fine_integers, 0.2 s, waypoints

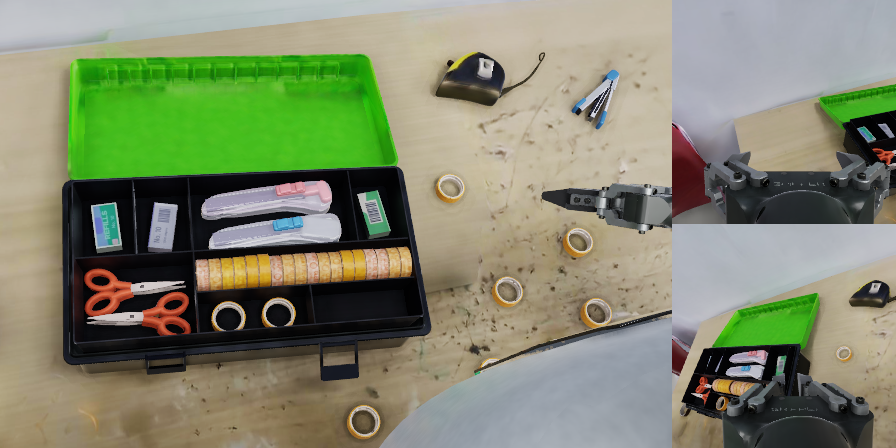R 299 -218 234, 56 51 -66, 11 -83 -54, 15. L 308 462 276, 76 -30 -58, -38 -93 -2, 102. Camera 26 194 932, 37 -25 -90, -26 -95 16
29938,-21769,23372,-24287,874,-7918,1514,30830,46214,27572,26047,-5244,13581,10180

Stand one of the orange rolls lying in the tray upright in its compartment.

29550,-9160,20551,-24523,2290,-4892,1513,30830,46214,27572,26047,-5244,13581,10180
